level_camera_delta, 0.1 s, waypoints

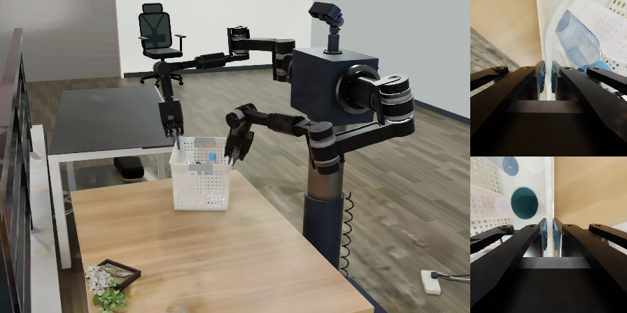R -260 765 2231, 14 98 -11, -99 14 1, 8. L -15 765 2037, -20 78 59, -97 -25 0, 8. Camera 959, 0 34 94, 100 0 0

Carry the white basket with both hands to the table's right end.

R500500500500499500539 L500500499499501501537
